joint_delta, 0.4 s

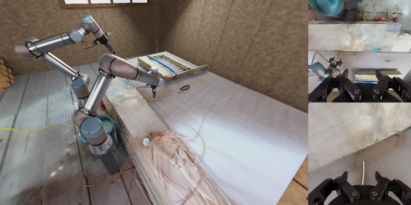R joints 106 -46 81 -125 -89 45, 651 47 92, 0 1 -100, 48 88 0, 88. L joints 72 -125 113 -103 -81 -14, 380 344 522, 47 2 -88, 0 100 2, 88. Camera 60 -872 919, 41 64 -65, 84 -54 0

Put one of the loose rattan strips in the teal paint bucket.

R503504496500499503500
